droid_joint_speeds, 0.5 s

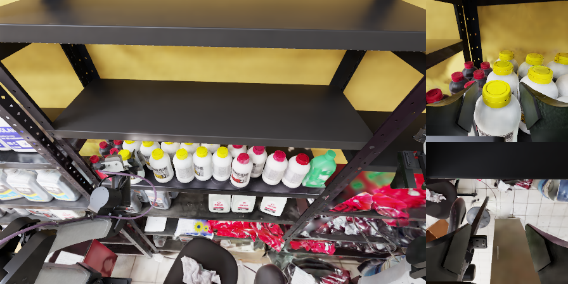R joints -36 98 124 -93 -16 -33, 275 -563 195, 46 1 -89, 1 -100 -1, 87. L joints -21 83 24 83 -32 14, 385 357 153, 91 22 36, 24 -97 -2, 66. Camera -49 9 703, 68 3 -74, 5 -100 0

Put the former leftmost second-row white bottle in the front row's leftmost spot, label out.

[0.00, 0.00, 0.00, 0.00, 0.00, 0.00, 0.00, -0.28, -0.52, -0.21, -0.26, -0.20, 0.11, 0.00]
